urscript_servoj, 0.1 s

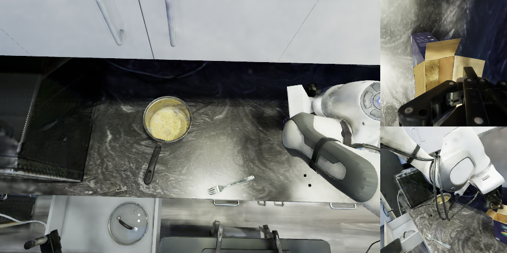R joints -24 19 6 -125 -9 168 73, 629 -186 164, 37 -10 -92, 92 12 36, 0. Camera 338 194 842, 30 0 -95, 0 -100 0
servoj([-0.4123, 0.3307, 0.1081, -2.1902, -0.1550, 2.9303, 1.2725])
rq_move(255)

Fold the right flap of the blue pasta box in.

servoj([-0.0433, 0.2868, -0.2144, -2.2575, -0.4850, 2.9569, 1.6934])
rq_move(254)
